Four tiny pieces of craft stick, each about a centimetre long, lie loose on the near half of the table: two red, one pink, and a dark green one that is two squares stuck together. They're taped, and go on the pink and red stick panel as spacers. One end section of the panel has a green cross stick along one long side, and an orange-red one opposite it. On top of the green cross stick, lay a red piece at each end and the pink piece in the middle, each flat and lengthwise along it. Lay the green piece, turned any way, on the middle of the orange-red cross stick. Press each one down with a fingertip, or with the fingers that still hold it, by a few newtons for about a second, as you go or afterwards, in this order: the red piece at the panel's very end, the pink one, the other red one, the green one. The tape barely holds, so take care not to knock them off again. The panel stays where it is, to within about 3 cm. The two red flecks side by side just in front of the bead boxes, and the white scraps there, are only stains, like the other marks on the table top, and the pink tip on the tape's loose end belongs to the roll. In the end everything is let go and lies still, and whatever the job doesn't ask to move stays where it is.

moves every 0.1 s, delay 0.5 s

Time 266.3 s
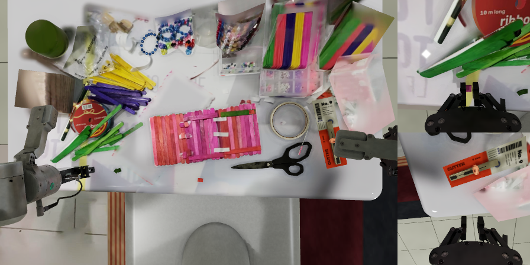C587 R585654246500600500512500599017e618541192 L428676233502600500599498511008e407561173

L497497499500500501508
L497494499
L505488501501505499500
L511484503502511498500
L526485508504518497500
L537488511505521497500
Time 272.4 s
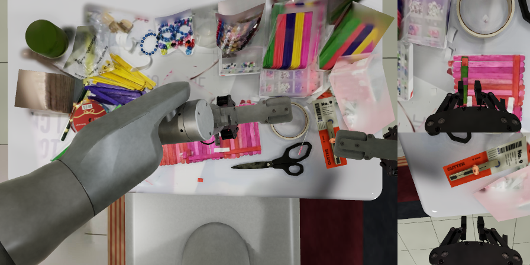C587 R585654246500600500512500599017e618541192 L514670261536593507514502401017e438558220

L439497474497494508500
L438499473497494508500
L439500473497493508500
L442502474496493508500
L446503475496493508500
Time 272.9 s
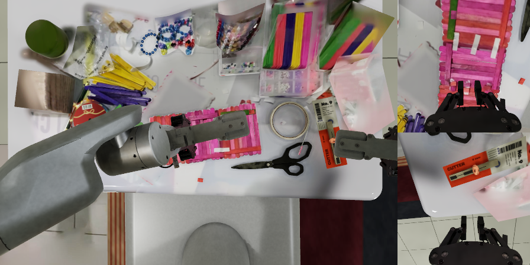C587 R585654246500600500512500599017e618541192 L487665250522597506525500403017e416555214

L457505481497494508500
L467508485497495507500
L485508493499497503500
L494509498
L500507500
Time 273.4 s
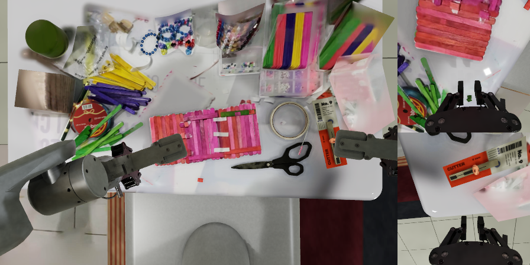C587 R585654246500600500512500599017e618541192 L457665236506600501536499407017e401551205

L501505501
L501502500
hold
hold
hold
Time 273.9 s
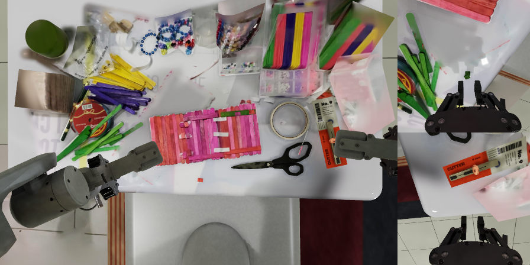C587 R585654246500600500512500599017e618541192 L449669232500600499541499409017e398550202

hold
L501504501
L500508501500502500500
L499509500
L500509501499502500500
L500509503
L500508503
L500506502
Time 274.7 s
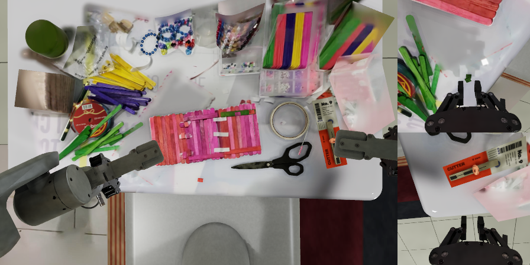C587 R585654246500600500512500599017e618541192 L449671232501600499540499408017e399551202

L500504501
L500502500
L500501500
hold
hold
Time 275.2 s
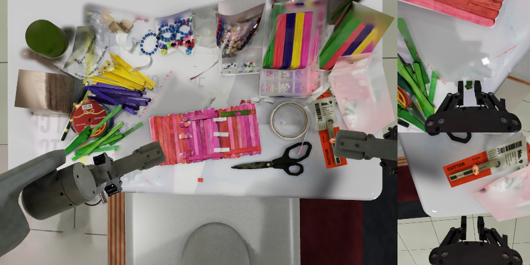C587 R585654246500600500512500599017e618541192 L449675232501600499538499408017e402553203

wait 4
L500501500
hold
L500501500500500500495
L500502500501500500495
L499501500501500500495
L499501500500500500495
L499501501500500500495
L498501501500500500495
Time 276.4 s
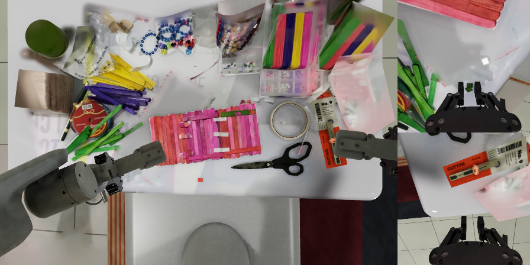C587 R585654246500600500512500599017e618541192 L449676232501600498538498408015e402553203

L498501501501500500495
L498500501501500501495
L499497501501500501508
L499494500
L508487501502501498500
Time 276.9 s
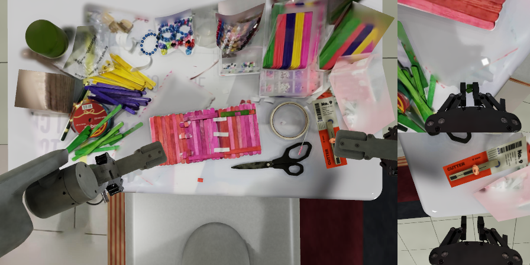C587 R585654246500600500512500599017e618541192 L449676232501600498538498408010e402553203

L515482504504503497500
L533483506504504495500
L547485507503505494500
L560488510502506493500
L564491512502506493500
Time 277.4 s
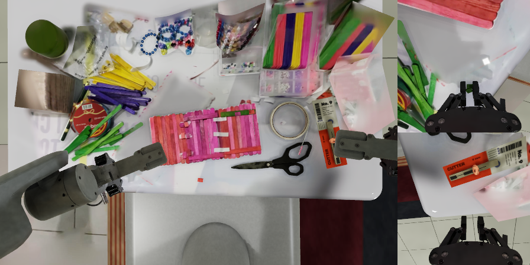C587 R585654246500600500512500599017e618541192 L450673232501600500537500407010e403553203

L565495511500507495500
L565498510498507496500
L567499512500506495500
L566500512501506495500
L561503509501506495500
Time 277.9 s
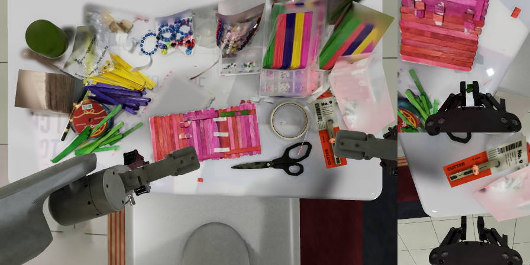C587 R585654246500600500512500599017e618541192 L474667236512599504528501404010e409555207

L558504510502506494500
L544507507502506495500
L534509506501505496500
L516511504
L505511502
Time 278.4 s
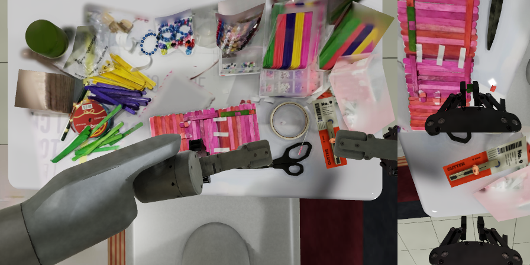C587 R585654246500600500512500599017e618541192 L506668241520598502517498401010e430560215

L499509500
L500505498
L500502499
hold
hold
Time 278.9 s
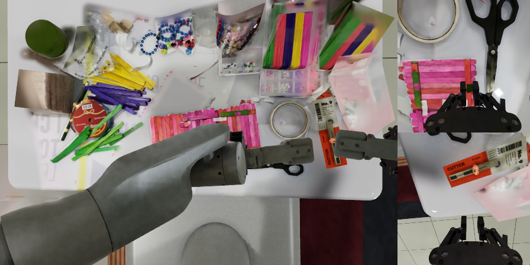C587 R585654246500600500512500599017e618541192 L520672244526596502511499401010e445561218

hold
hold
hold
hold
hold
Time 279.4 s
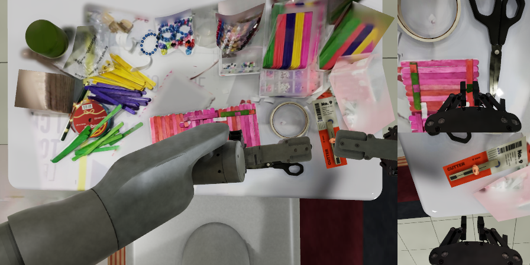C587 R585654246500600500512500599017e618541192 L520674244526596502511499401010e446561217

L500500499500500500514
L500500500500500500509
hold
hold
hold
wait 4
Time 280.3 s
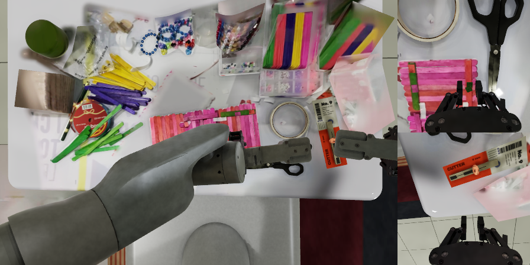C587 R585654246500600500512500599017e618541192 L520674244526596502511499401019e445561217

hold
L500497500
L500493500
L492487501501500500540
L484483503501499500540
L467483504500499500537
L456483505500499500518
R488501499513500496500 L445485505500499500508
R477502497525500492500 L442486505
R455506483513499499500 L438488505
R443508480500499505500 L438489504
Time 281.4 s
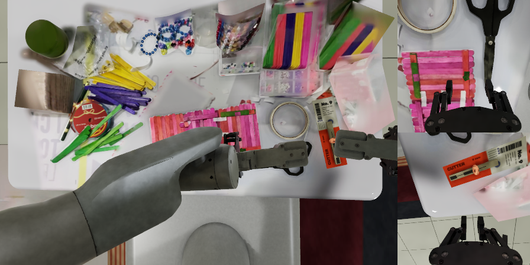C587 R585654246500600500512500599017e617541191 L514668243527596502510499400061e435559217

R435507487498499507500 L438491503
R431507487497499507500 L438491504
R429507486496499506500 L437492503
R431507488496499506500 L438492504
R431508488496499505500 L438493503
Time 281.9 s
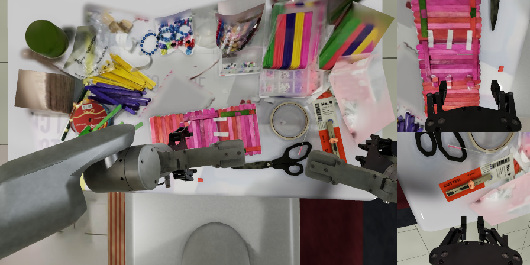C587 R571656244504598521512479597017e614546186 L486661243527596501511498401068e410551215

R432508488496499504500 L437492503
R430508488496499504500 L441493503
R432509489496500503500 L445494503
R436509489496500501500 L455496503
R440509490496499500500 L462497502
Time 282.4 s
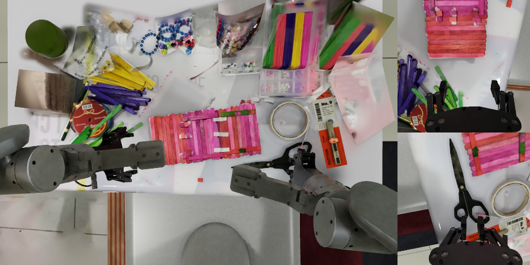C587 R537660236495599514513486598017e598559188 L455657243527596501510499401068e392539208

R452511492496499498500 L480498502e495497491
R464512494496500496500e453505505 L492499502
R481511497497500496500e468502503
R492509498497500498500
R500507500498500498500
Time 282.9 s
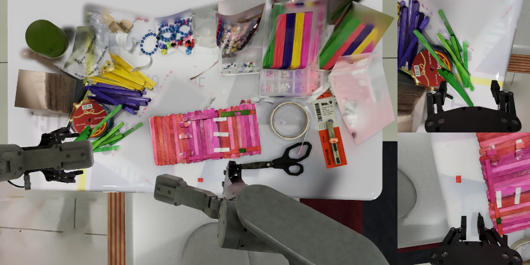C587 R505665229492599507513494599017e576568192 L431655243527596501510499401068e384530202

R499503501
hold
hold
hold
hold
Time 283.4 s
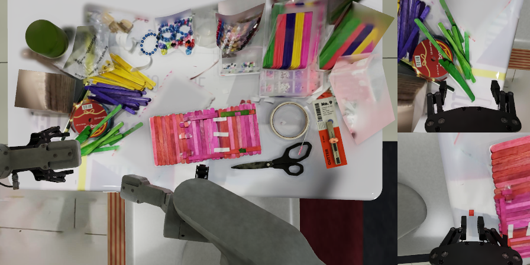C587 R496670227498600502512498599017e561570194 L429655243527596502511499401068e383530200

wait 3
R500505499498499499500
R501509499497498497500
R501510501
R499510502
R500508501
R500504501
R500502500
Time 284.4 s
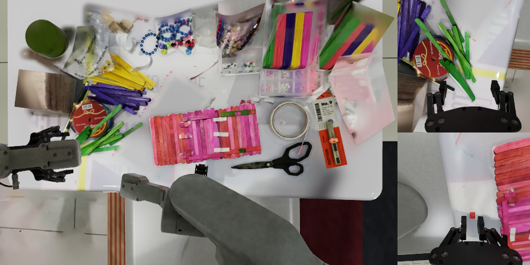C587 R496672226500600499511501599017e559570195 L429655243526596502511499401068e383530200

R500501500
hold
hold
hold
hold
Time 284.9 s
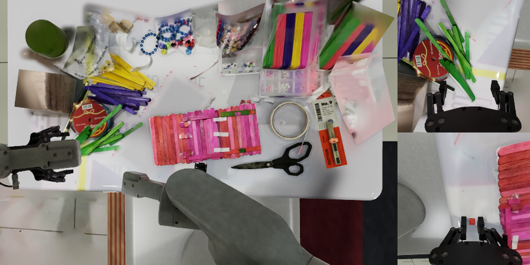C587 R496675227500600499510501599017e555569196 L429655243526596502511499401068e383530200

R500501500
hold
R500502500500500500495
R500502500500500500495
R501502500500500500495
R501501499500500500495
R502501499500500500495
R501500500500500500495
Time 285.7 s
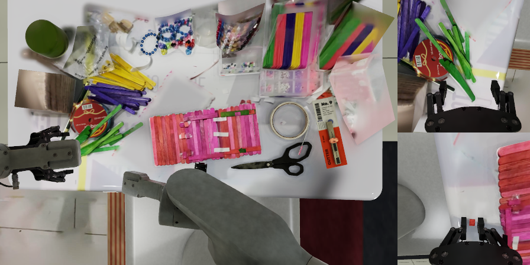C587 R496676227500600499511501599015e555569196 L429655243526596502511499401068e383530200

R501500500500500500495
R501500500500500500495
R501500500500500500495
R501497500500500500508
R501493500
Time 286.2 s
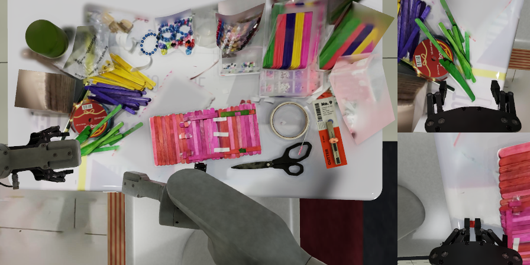C587 R496676227500600499510501599007e555569196 L429655243526596502511499401068e383530200

R504486510502498501500
R507480520503495502500
R517483541504493500500
R523487558505492499500
R527493567504491498500
R528499566501491497500
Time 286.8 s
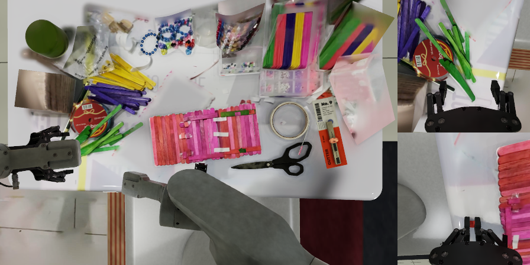C587 R496673227499600499510501600008e557569199 L429655243526596502511499401068e383530200

R523504555502493498500
R516507543503494499500
R509511521501497499500
R503510508
R499507501
